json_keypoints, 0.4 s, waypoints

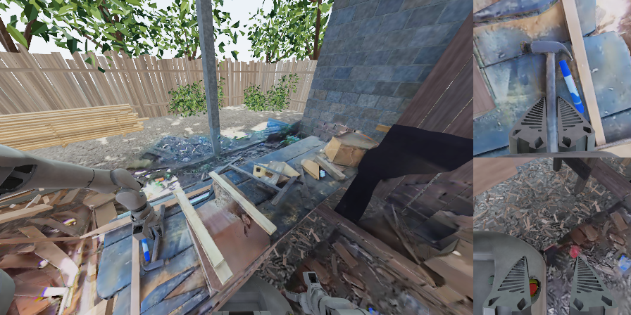R 228 -300 -178, 34 0 -94, 0 -100 0, 119. L 409 429 22, 0 0 -100, -29 96 0, 27. Base. Camera 46 23 748, 84 -1 -54, -1 -100 1
{"right": {"points": [186.8, -299.7, -65.2, 227.5, -230.4, -178.1, 227.8, -369.0, -178.0]}, "left": {"points": [408.8, 428.8, 142.0, 401.7, 451.3, 22.0, 415.3, 406.6, 22.0]}, "base": [0.0, 0.0, 0.000]}

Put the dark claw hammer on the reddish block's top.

{"right": {"points": [187.0, -299.7, -65.2, 227.6, -230.0, -177.9, 227.7, -368.7, -178.3]}, "left": {"points": [408.5, 428.3, 148.0, 405.5, 438.5, 28.0, 411.5, 419.4, 28.0]}, "base": [-0.2, 0.1, 0.001]}
